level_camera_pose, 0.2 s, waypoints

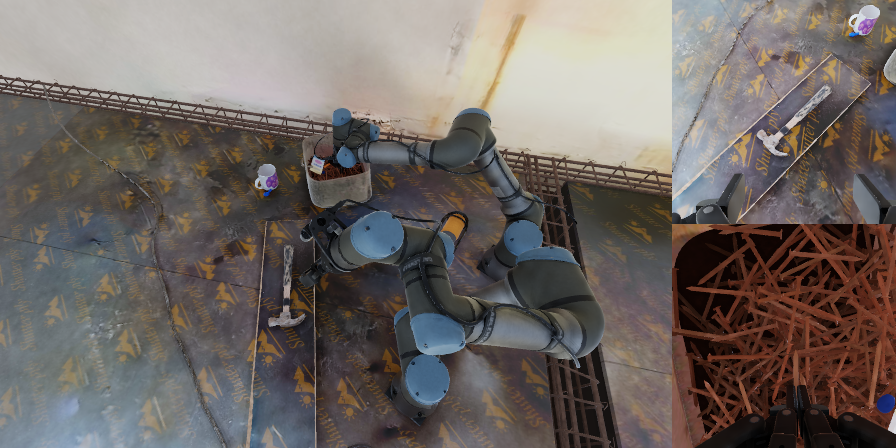R 22 1171 1129, 0 100 0, -100 0 -9, 4. L -45 739 402, -38 87 32, 67 2 75, 88. Camera 1235, 0 82 58, 100 0 0
R505793532500600500400500491004 L489685351462587532567502575088

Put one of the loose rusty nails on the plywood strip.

R496778524500600500400500491000
